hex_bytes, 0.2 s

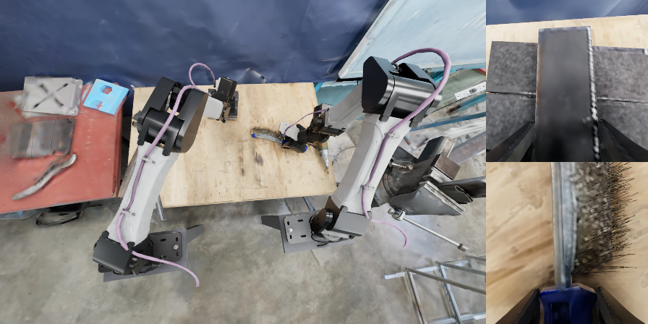R 227 725 298, -47 87 14, 29 0 96, 38. L -47 702 471, -2 77 64, 100 0 3, 42. Camera 741, 6 96 27, 100 -6 0

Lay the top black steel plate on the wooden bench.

85C8067687F980A803FFF8288167FB7F68207F7FFF
